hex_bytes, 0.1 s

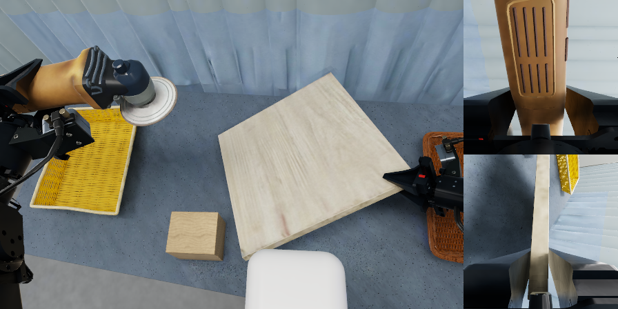R 200 643 238, -74 49 47, -38 -87 30, 18. L -312 317 295, 22 2 98, 0 -100 2, 49. Camera 881, -15 88 44, 99 17 0

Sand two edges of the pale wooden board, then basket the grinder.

7FB8027FE800800800FFF800800800800800800ED6
